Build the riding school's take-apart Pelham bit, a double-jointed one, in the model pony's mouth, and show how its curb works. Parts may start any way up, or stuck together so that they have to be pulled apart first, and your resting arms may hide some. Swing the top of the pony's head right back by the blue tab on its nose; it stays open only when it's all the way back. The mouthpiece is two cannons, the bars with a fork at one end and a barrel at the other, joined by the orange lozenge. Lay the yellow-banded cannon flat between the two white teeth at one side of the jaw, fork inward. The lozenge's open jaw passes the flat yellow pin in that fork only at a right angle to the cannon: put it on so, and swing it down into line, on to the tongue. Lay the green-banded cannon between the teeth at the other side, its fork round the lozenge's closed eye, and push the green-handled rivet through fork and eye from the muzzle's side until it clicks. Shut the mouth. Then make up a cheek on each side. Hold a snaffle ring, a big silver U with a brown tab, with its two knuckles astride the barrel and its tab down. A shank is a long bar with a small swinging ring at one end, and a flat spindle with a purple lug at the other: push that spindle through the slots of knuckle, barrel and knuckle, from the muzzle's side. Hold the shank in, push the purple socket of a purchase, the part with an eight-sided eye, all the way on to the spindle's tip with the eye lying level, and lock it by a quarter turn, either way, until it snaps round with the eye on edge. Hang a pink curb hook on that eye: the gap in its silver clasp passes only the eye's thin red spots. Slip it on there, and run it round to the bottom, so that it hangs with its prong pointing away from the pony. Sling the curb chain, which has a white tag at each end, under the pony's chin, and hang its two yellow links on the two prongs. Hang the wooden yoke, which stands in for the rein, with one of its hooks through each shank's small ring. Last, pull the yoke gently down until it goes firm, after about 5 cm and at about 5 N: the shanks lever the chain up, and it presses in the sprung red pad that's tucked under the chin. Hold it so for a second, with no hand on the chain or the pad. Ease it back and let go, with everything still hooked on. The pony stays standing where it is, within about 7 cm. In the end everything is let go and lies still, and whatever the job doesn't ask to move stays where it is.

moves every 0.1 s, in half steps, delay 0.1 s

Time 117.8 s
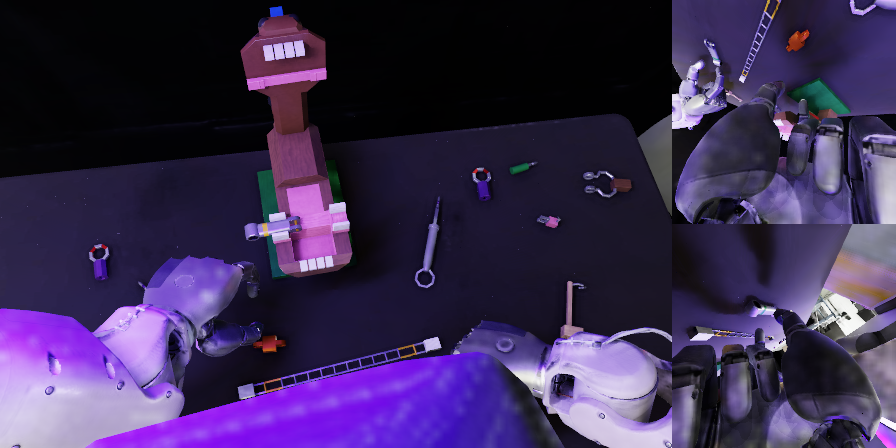C564 R533689277454584472552500414032e627616228 L475673302530595506484499599034e423559261

L504526493499502504500
L504526493499502504500e502520509
L503522495499502504500e499518506
L503518495497502503500
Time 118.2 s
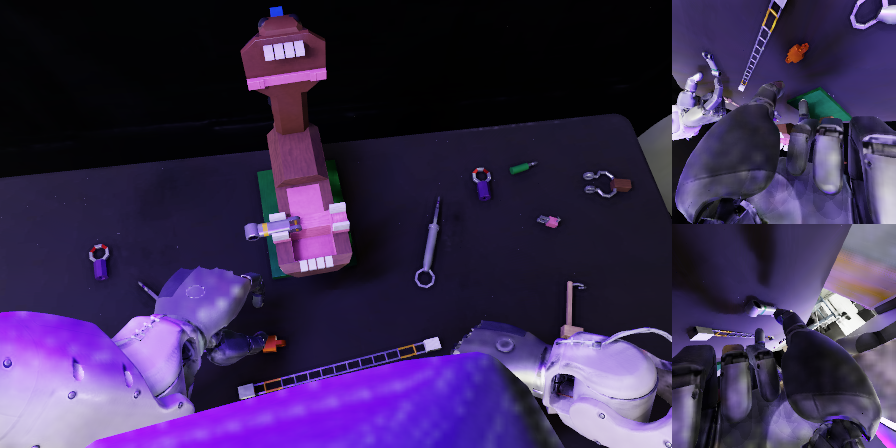C564 R533689277454584472552500414032e627616228 L475679301527596505486499599034e426563264

L505518495497504503500
L505516495499502506500
L503514495
L503514497500502502500
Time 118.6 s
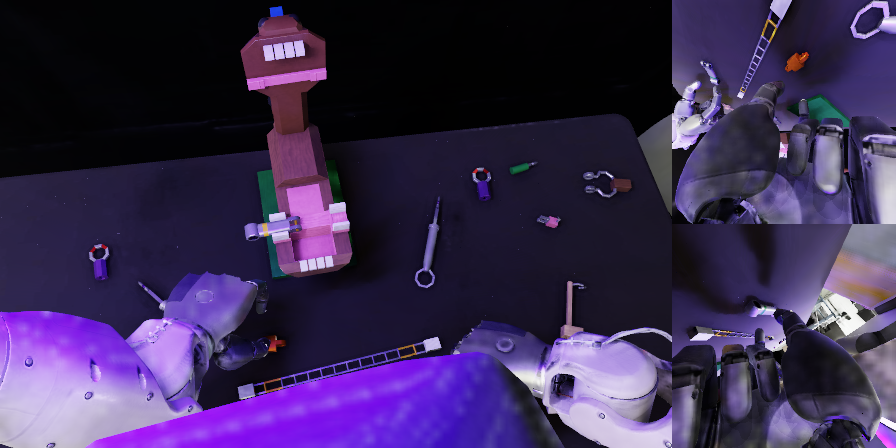C564 R533689277454584472552500414032e627616228 L476683300524597503487500599034e428566266

L503514497499502504500
L503512497
L503510497500502502500
L502508498
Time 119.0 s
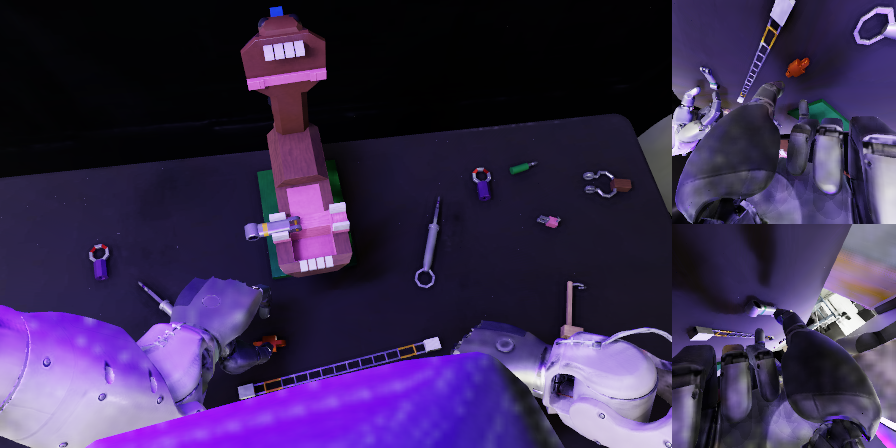C564 R533689277454584472552500414032e627616228 L477685299522598503488500599034e430567267

L502508498500502502500
L502508498
L500506498499502504500
L500506498
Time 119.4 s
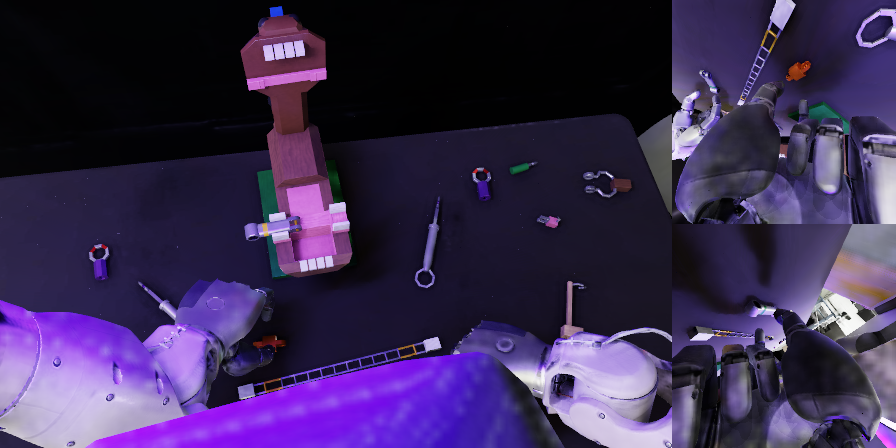C564 R533689277454584472552500414032e627616228 L477687299520598502489500599034e431568268

L502506498
L502506498
L500506498500500502500
L500506498
